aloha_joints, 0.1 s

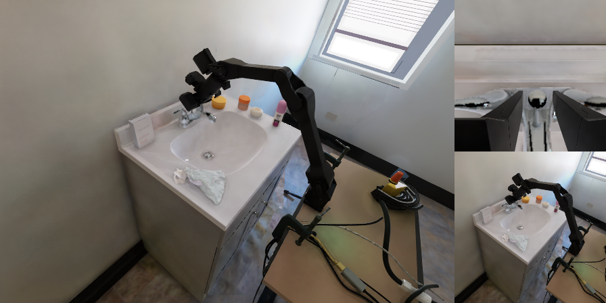R joints 0 128 114 -40 0 0, 574 -4 73, 59 0 -81, 0 -100 0, 29. Camera 70 576 519, 35 -66 -66, -80 -57 15
[-0.007, 2.226, 1.983, -0.699, -0.003, -0.005, 0.34]

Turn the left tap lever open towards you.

[-0.007, 2.221, 1.980, -0.697, -0.005, -0.005, 0.35]
